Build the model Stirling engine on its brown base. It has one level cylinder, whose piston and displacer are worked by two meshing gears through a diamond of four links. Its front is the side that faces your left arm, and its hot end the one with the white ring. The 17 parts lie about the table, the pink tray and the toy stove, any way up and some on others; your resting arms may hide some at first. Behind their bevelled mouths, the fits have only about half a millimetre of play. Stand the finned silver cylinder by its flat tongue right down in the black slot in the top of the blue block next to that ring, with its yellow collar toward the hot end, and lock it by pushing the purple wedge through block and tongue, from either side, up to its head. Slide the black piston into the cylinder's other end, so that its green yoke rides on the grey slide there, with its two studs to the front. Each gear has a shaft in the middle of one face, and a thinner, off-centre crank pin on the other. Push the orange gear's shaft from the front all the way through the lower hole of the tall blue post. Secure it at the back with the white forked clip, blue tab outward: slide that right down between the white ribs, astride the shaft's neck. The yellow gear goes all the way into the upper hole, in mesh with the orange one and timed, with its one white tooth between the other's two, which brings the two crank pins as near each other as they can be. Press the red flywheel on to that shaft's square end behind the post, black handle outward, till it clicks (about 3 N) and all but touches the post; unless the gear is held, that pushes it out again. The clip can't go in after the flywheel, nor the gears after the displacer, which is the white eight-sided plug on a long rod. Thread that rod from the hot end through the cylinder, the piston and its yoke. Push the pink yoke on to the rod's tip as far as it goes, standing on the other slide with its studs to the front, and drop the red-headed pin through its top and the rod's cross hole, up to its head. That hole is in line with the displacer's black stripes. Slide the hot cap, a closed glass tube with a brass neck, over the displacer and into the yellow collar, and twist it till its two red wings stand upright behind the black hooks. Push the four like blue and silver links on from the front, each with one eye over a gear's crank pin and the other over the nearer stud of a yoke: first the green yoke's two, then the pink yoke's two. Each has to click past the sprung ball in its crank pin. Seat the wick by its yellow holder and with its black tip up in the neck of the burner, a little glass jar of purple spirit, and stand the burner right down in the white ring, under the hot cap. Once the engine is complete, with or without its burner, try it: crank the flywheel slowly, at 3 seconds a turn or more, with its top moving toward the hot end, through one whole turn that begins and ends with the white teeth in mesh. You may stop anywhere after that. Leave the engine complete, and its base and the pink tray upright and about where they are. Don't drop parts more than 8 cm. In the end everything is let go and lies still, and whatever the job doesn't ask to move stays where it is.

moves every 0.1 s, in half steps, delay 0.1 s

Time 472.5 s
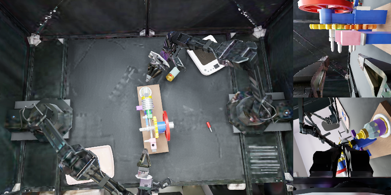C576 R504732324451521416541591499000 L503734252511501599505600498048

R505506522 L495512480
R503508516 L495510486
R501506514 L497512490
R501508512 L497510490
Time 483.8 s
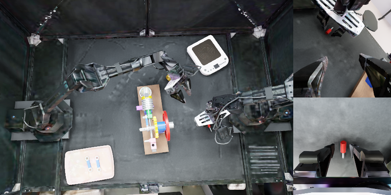C576 R576762281509597476593501537029 L548734306556544429450450430053

hold
hold
hold
R500500498500498500471
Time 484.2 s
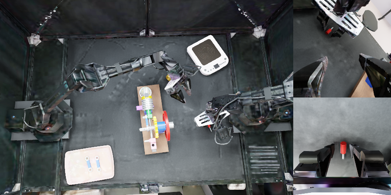C576 R576763281509597476593501537029 L548734306556544429450450430053

R500500498498498500471
R500500500498498500484
R500500500500500500490
R502500500500500498490
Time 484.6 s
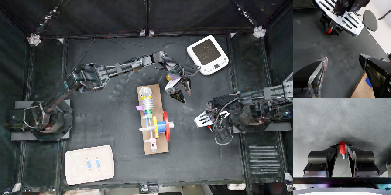C576 R576763280509597476592501539011 L548734306556544429450450430053

R500500502500500498490
hold
hold
hold
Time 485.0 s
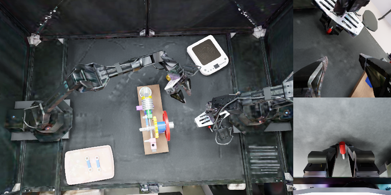C576 R576763280510597476592501539011 L548734306556544429450450430053

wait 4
R500472500
R498442500
R497420508504496502490
R501414518506490502490
R505416522508486501490
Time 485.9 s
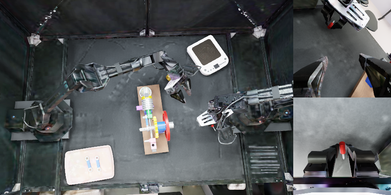C576 R578755281512597477591498541011 L548734306556544429450450430053

R494416534518482499490 L486462475500504506500
R481414543528478498490 L471428450499508510500
R467416542534476496490 L459392429499512510500
R459420539538478499490 L453380419501514510500
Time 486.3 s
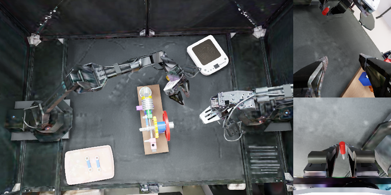C576 R578741288517598491586490550011 L545730301552546428451446431053

R448424535540480501490 L445388420501512512500
R442424534542482501490 L439392424503512512500
R434426528542484505490 L429400427503510514500
R430426521542486507490 L423406427503510514500
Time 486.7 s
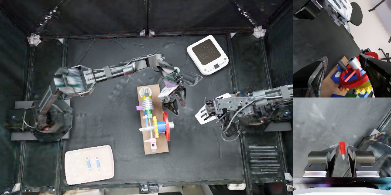C576 R570729294519597517580475555011 L535712288542550424451442435053

R433434512537490510490 L426424435505508514500
R438440504533492512490 L431440445505506512500
R442444502529494512490 L437450452505504512500
R460460499517496509490 L458466471504502506500
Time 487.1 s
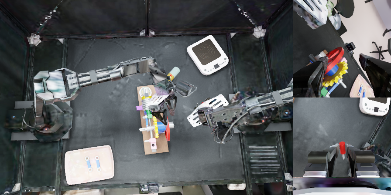C576 R560719296514591540577465553011 L523700277533555423454439436053

R460462495517496511490 L454472469503502508500
R452456493521496513490 L444476466503502510500
R445450488525494516490 L433472457505504512500
R460460491517496513490 L452478469503504508500
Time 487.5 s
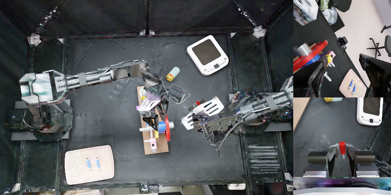C576 R553714296510585552578461549011 L514696271528558424456437436053

R461462487517496513490 L450496471503502508500
R453456483521498517490 L442510470505500510500
R446452474525496520490 L430514463505502512500
R446452470523496522490 L440536470505502510500
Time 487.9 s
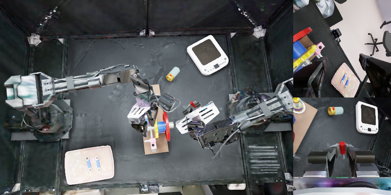C576 R546709294504578562580460545011 L504695266523562425459436435053

R446452468523496524490 L451558481505500508500
R448452467523496524490 L461572489506500504500
R445452456524496528490 L474550492
R441452446526496530490 L490522495
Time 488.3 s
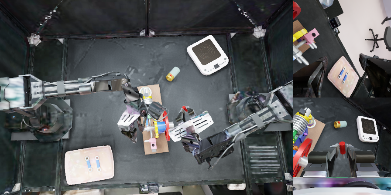C576 R538703288495568573583462540011 L495704262520565426461436433053

R455460455518496525490 L498508498
R457464451518496527490 L500504498
R453464447520496531490
R461468453516496527490
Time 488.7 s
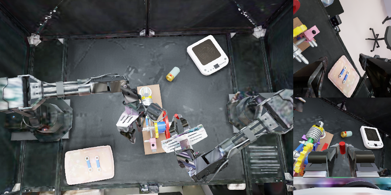C576 R529700280486556582588468536011 L494706262520565427461436433053

R464474445514494529490
R460476439516496535490
R465478446512496531490
R468488442512494531490
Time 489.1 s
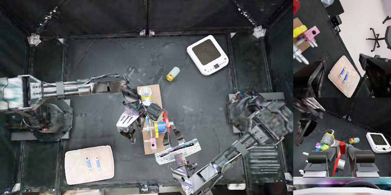C576 R523700270477543587591478535011 L494706262520565427461437433053

R466496442512494533490
R468500444510492531490
R467514450506492528490
R467526458504492526490
